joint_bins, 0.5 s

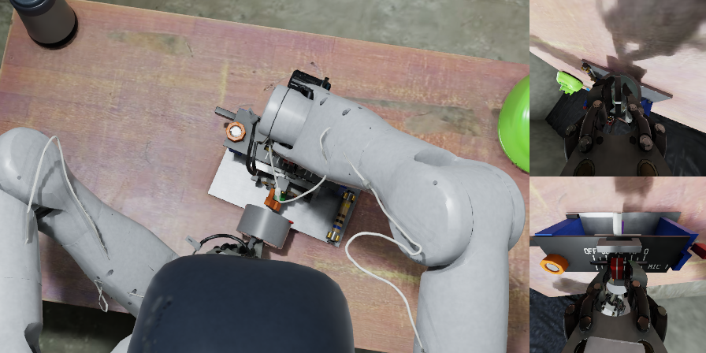R joints 26 -97 -59 -79 108 38 16, 404 -30 145, 0 1 -100, -24 -97 -1, 27. L joints 8 -72 53 -116 120 -23 -47, 229 14 71, 39 -47 -79, 21 88 -42, 12. Camera 181 -15 1303, 15 2 -99, 15 -99 0

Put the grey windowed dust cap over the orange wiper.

128 128 128 128 128 128 128 55 126 127 126 132 128 129 133 0
